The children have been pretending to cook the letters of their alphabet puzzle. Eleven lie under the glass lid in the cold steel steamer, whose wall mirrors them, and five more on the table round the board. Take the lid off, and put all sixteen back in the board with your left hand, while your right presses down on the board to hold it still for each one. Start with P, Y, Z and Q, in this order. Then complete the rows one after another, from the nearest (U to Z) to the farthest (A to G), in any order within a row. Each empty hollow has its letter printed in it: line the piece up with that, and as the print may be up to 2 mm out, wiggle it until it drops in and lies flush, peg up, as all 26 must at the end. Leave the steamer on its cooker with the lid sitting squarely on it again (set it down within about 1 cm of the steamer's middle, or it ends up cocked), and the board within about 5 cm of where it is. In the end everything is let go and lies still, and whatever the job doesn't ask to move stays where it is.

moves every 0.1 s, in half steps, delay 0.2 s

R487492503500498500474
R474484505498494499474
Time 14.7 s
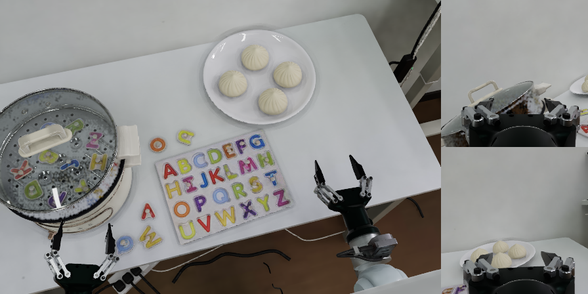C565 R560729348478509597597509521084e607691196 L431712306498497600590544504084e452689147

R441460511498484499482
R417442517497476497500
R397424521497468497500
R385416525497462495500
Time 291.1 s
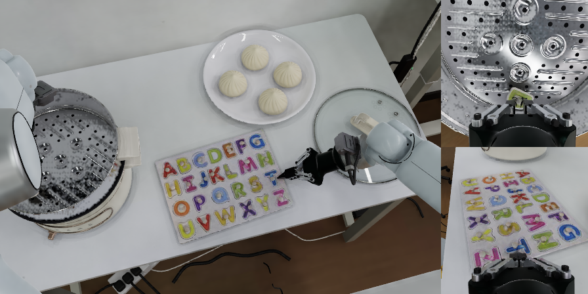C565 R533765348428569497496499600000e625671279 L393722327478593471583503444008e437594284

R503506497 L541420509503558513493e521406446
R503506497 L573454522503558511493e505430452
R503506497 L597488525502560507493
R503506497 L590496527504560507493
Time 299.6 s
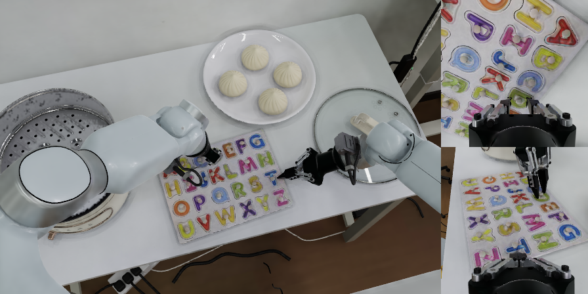C565 R533765348428569497496499600000e625671279 L492764364523594525424501565025e435634290

R503506497 L500486500
R503506497 L500472500
R503494497 L499434504496490491500
R503482497 L501402504493482479500
R507446498500500500540 L498378508492470469500
R507412504501502502540 L503368505490462462500
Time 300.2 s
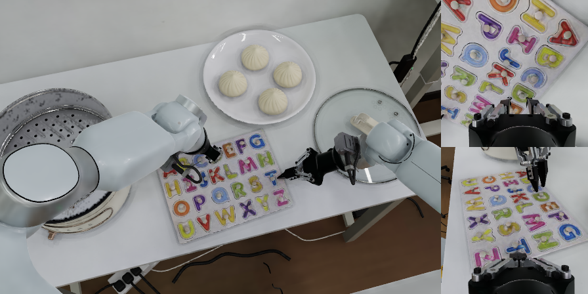C565 R533765348428570497496500600000e625671279 L493759363525594524423505563025e433631290

R538390521502514507540 L494382486490458460500
R570388532503526511531 L486394467492458461500
R614426538503536513518 L481414449492456462500e405464424
R634462539503540513509 L482420443494456463500e413470418
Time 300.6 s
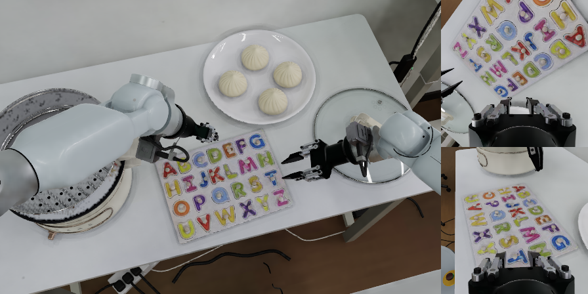C565 R536749349426567502503501600044e633663275 L490733363543586528412532536025e414621279

R647490538503544513500 L481428441493456465500
R647498538505546514500 L480434443491452466500
R646504536505544512500 L486432446492452467500
R642502535505542512500e520470466 L485432448494452467500
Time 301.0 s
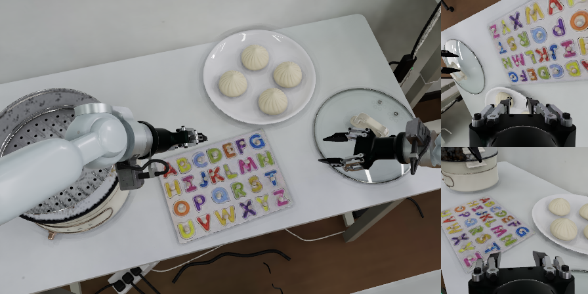C565 R560740358422557526532500595057e643651266 L485718353552575541417556503025e395617262

R641498537506538510500e511484474 L485436448491452471500
R639502536506534510500 L487438449491452471500
R622504533503522505500 L488436451491450473500
R602502530501512502500 L487440449488450474500
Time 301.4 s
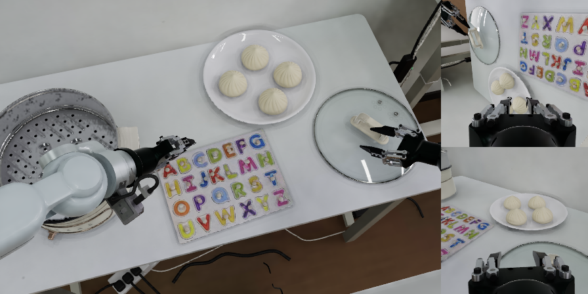C565 R588740366428548550557500582057e646646260 L480706344549566557437572471025e384618245

R563498528504504501500 L488442447488450474500
R537502523 L481444447488450474500
R510498515 L480460445488452476500
R499494512 L476474444487454478500
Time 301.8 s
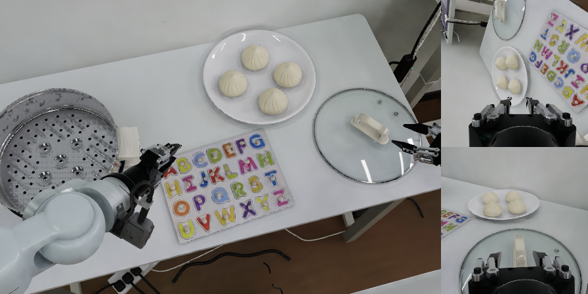C565 R606742370432548555563500578057e645649260 L474695335536563569468577446025e379620231

R494490507 L478492451488464482500
R496490505 L481502462489472487500e504448495
R496490505 L478516467487470486500e525372530
R496490507 L469516471488470491500
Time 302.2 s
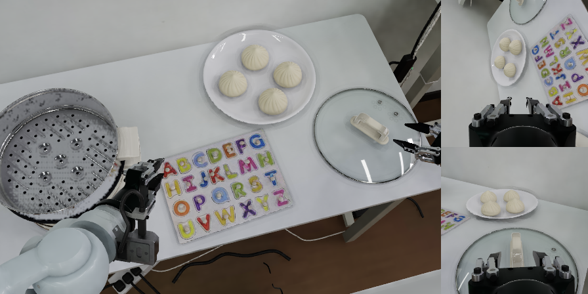C565 R607743371432548555563500577057e645651260 L469691324524565572499574433025e377619224

R496492505 L457534467484462489500
R497494503 L460546464480456482500e521452529
L459556460474456480500
L457558459473454478500
